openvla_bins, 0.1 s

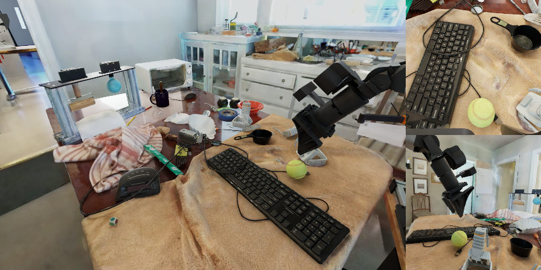R 313 35 607, -43 51 75, 67 -38 64, 74. Camera 489, -1 -86 -50

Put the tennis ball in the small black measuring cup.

128 128 128 128 128 128 255
